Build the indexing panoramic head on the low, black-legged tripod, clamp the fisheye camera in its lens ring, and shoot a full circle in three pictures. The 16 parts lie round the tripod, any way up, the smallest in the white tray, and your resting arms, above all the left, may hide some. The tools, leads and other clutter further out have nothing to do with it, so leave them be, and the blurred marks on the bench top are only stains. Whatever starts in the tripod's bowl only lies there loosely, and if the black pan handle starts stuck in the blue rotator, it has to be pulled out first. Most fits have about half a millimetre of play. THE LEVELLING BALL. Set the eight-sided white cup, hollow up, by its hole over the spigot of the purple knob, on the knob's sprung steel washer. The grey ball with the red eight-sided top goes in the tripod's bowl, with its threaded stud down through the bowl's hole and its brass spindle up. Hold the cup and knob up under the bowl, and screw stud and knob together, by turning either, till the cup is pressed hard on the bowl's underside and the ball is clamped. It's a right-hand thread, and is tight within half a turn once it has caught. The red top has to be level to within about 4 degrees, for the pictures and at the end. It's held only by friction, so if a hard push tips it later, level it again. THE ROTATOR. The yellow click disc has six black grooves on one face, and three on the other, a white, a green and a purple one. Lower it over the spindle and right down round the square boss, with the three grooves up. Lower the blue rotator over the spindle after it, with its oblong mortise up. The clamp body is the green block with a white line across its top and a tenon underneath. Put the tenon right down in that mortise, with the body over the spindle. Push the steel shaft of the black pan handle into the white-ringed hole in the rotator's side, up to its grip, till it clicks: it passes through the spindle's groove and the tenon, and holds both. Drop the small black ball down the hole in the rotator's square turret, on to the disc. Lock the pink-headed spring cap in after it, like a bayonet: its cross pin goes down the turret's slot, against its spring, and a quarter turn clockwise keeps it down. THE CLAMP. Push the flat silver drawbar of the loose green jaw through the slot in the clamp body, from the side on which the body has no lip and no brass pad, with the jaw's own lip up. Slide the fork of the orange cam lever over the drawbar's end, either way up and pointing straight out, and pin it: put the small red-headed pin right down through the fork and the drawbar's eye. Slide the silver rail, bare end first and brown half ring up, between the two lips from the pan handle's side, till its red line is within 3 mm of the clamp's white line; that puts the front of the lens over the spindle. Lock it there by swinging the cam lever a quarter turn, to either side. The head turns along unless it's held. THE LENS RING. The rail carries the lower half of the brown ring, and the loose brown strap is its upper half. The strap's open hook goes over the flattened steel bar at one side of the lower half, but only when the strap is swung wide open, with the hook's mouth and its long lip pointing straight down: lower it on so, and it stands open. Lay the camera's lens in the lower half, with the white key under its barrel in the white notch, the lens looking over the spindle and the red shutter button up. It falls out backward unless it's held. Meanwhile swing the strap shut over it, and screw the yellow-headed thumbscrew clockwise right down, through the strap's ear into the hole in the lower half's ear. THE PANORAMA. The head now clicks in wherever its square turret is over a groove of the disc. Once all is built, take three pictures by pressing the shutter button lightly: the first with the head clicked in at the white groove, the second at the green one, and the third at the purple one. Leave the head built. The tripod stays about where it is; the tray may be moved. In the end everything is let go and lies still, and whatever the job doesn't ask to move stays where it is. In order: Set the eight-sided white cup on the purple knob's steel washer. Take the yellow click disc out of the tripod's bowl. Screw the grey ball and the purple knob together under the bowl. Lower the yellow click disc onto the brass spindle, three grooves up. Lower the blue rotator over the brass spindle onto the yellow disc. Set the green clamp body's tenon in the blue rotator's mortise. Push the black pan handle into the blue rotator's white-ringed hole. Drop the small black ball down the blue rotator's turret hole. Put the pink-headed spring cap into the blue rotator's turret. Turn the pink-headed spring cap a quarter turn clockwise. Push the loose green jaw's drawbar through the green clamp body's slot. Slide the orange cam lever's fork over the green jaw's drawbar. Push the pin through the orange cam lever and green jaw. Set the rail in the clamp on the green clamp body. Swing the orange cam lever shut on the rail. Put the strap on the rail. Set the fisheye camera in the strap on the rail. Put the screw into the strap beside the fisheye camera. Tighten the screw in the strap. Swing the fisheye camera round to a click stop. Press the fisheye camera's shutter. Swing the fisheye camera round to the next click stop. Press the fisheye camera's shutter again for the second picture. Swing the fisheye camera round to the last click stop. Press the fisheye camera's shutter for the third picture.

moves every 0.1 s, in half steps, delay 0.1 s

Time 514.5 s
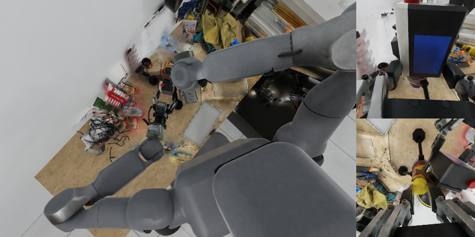C584 R504698316493596527403500474026e583572294 L492713312522523595598499478062e407664190

R502500502500500500514
R502500500500500500513
R500500500500500500512
hold
hold
hold
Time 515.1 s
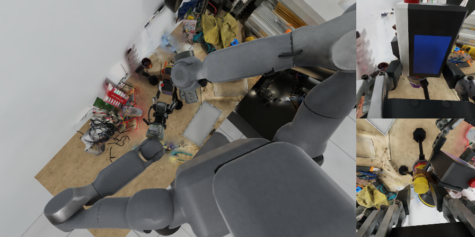C584 R505698316493596528403501474038e583571293 L492713312522523595598499478062e407664190

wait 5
L500500500500500498515
L500500500500500498515
L500500500500502500513
L506494500502502500505
L504494500
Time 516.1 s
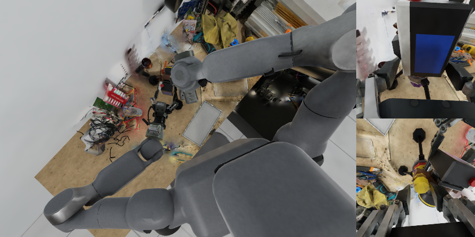C584 R504698316493596528403501474038e583571294 L491714312522523595598499478075e407664189

L506494500
L506494500
L508494497
L508494497
L508494497
L508496497
L508496497
L506496500
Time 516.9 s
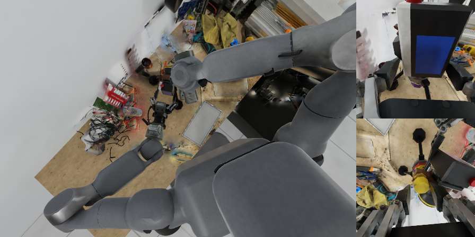C584 R504698316493596528403501474038e584571294 L491713312521523595598499478075e407664189

L506496500
L506496500
L504496500
L504496500
L504496500
L504496500
L504496500
L504496500
L504498500
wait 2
R502492498 L499496492
R502484496 L497494482
R502458496e530500504 L492494464
R502438494e540498499 L489492451
R477432491502500504462 L478494445497504492500
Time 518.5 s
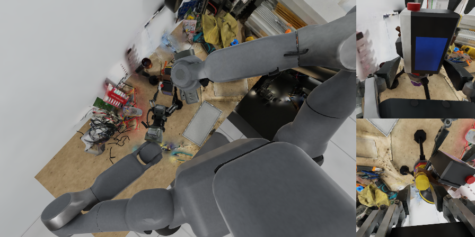C584 R505693315494596527403501474038e585571293 L490711308522522595598499478075e407660184

R461434491504498504462 L472496444495508484500
R443456488506496502473 L457502455495510480512
R431476485506498502493e451510509 L456504465495512478512
R439490484e453522521 L454506477495508484510
R437502480502498502500 L453504479497508482500
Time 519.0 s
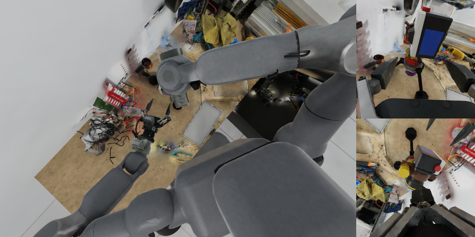C584 R492682311492595530404500473000e580571292 L482711295535521591593481469087e408645168

R431508483504496502500 L452502477497512478500
R441510484e447528518 L449506481497510484500
R455526489e458538531 L451504483497508484500
R467540488500500502500 L457502481497508482500
R477542489 L457504485497506486500
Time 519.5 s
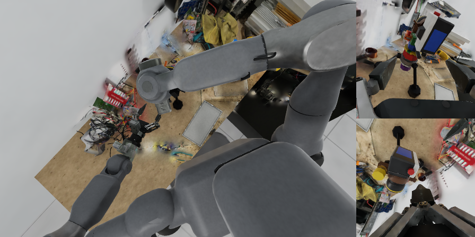C584 R479687308490594533404499472000e570577297 L474710289548515586584462460087e411639162

R490536495e482538531 L469504492499504492500
R498532500e493544539 L480504495500502496500
R502530494 L486502497
R502522496 L490500497500502498500
R502516500 L492500499
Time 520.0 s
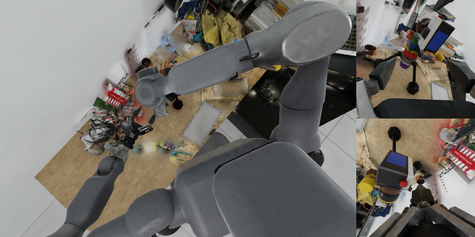C584 R478693308490594533404499471000e566584302 L470711287551513585580458458087e411638161

R502516502e500530524 L490502501498500498500
R504514500e502534528 L492500501
R504514494 L494500500
R502512496 L496500500
R502512500
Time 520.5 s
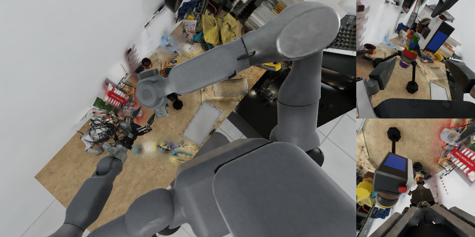C584 R478696308490594533404499472000e566589306 L469711287552513584580457458087e411637161

R502508500e499516512 L496500502
R504506502e501514510 L496500502
hold
hold
hold
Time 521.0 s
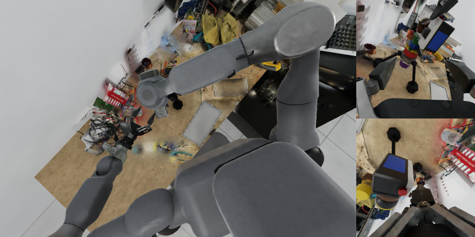C584 R478697308490594533404500471000e566590307 L469711287552513584580457458087e411637161

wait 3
R504500500502498500500
R506498500
R512498495
R516496495
R518498493e517506509
R515498491e515508509
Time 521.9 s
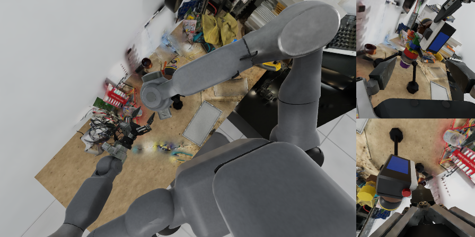C584 R481697307490594534404500471000e568590308 L469711287552513584580457458087e411637161

R511500491
R512500493
R512500495
R512500495
R508498495
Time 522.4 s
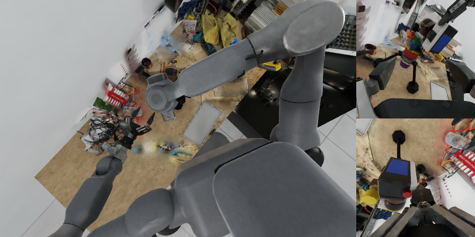C584 R484698305490594533404500471000e570591309 L469711287552513584580457458087e411637161

R508496497
R510496495
R508498497
hold
hold
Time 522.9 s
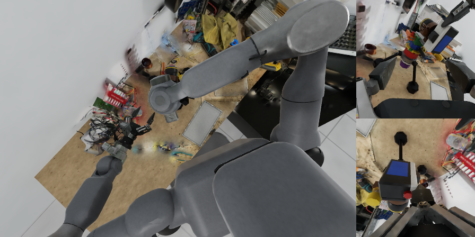C584 R486698304490594533404500471000e572590309 L469711287552513584580457458087e411637161

hold
R502498500500498500500
R506498500500494500500
R508498499500492500500
R510500497500490500500
R510500497500490500500
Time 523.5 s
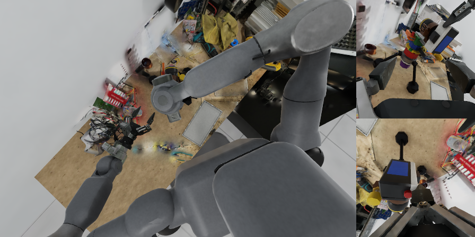C584 R487697304488594533406500466000e574590309 L469711287552513584580457458087e411637161

R510500497500490500500
R510500499500492500500
R510500499500492500500
R510502499500490500500
R510502499500490500500
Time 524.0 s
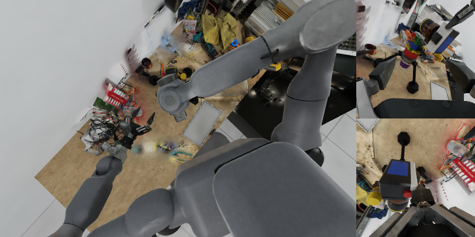C584 R489697303485594531409500458000e578590310 L469711287552513584580457458087e411637161

R506500500
R500500500
R492500499
R488500497e488510505
R486500497e488512505
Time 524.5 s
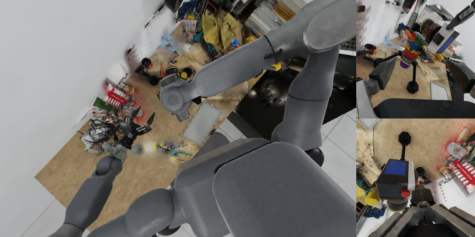C584 R489697303484594531410500456000e579590310 L469711287552513584580457458087e411637161

R492502497
R496502498
hold
hold
R498494500
R498486500
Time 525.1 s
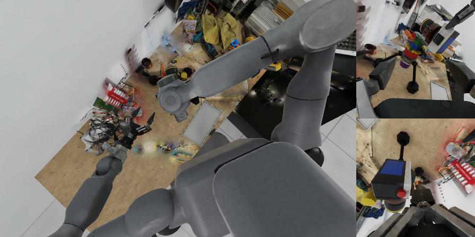C584 R488697303484594531410500456000e579591311 L469711287552513584580457458087e411637161

R502468502
R506454504500502500500
R515452511496506500500
R523458513494508498500
R523476517494510498500e525476484
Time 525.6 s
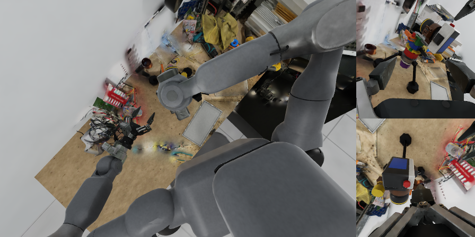C584 R491690303487595529409500458000e582589309 L469711287552513584580457458087e411637161

R517494511496508498500e515476483
R515502513
R513504509498504498500
R508502505
R506506504
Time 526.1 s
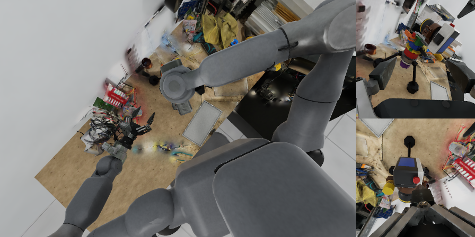C584 R494688305489596527407500462000e585586308 L469711287552513584580457458087e411637161

R506510504e501490492
R508514501498502500500e499490492
R506508504
R504504502
hold
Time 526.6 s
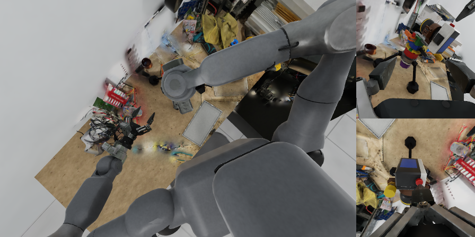C584 R495690306490596526407500464000e586585307 L469711287552513584580457458087e411637161

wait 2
R500504500
R500508500
R500510500
R502512498
R502510498
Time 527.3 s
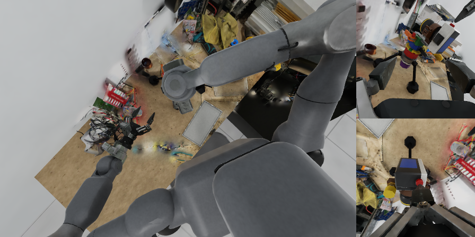C584 R495691306489596526407499464000e586585307 L469711287552513584580457458087e411637161

R500508498
R500508500
R500508500
R500508500
R500508498
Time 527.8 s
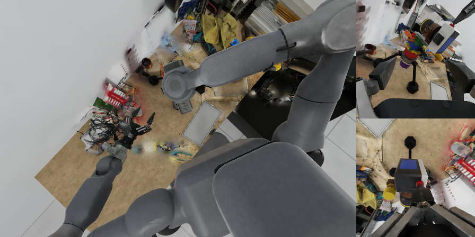C584 R495693306489596526407499464000e585586307 L469711287552513584580457458087e411637161

R500508498
R502508498
R502506498
R502506498
R502504498
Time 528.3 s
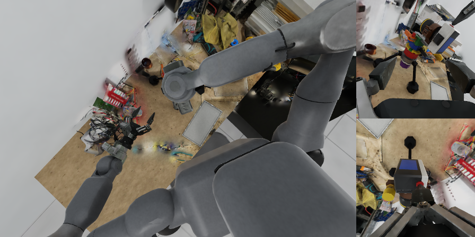C584 R495693306489596526407499464000e585586308 L469711287552513584580457458087e411637161

R502504498
hold
hold
R500500500
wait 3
R500492500
R500486500
R492470497496504500500
R486456497492510499500
R474460498486514499500
R468472496484518497500
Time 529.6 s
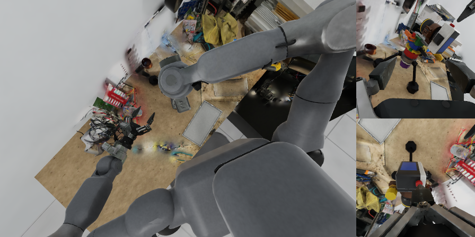C584 R495689304493598521405500468000e584585307 L469711287552513584580457458087e411637161

R470502496484518497500e464502496
R474522496486514499500e466504498
R484526501492510497500
R490522503494506498500
R492518501
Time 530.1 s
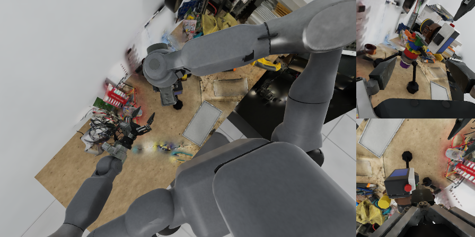C584 R490692303498600509402500479000e577587307 L469711287552513584580457458087e411637161

R496516502
R494512502500502500500
R496512502
R496508500498502500500
R496508502
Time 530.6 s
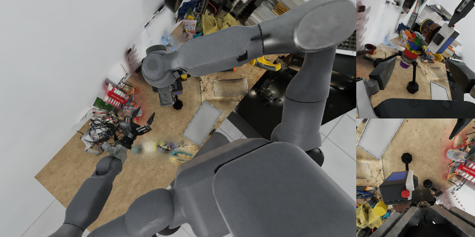C584 R489696302499600508402500480000e575589308 L469711287552513584580457458087e411637161

R496508502
R496506502
R496502502
R498498502
R498498502
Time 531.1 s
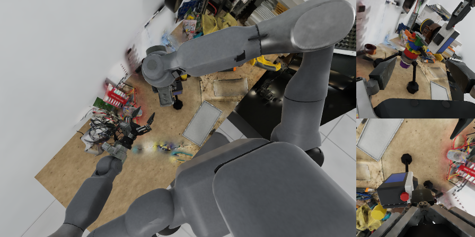C584 R489697302499600507402500481000e575590309 L469711287552513584580457458087e411637161

R498496504
R496496504
R496496504
R498496504
R498498502
R498498502
R498496502
R498496502
R498496502
R498496502
R498496502
R498496502
R498498502
R498498502
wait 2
R502498502
R504498502
R510500501
R514502503
R520500503
R522500501
R524500498
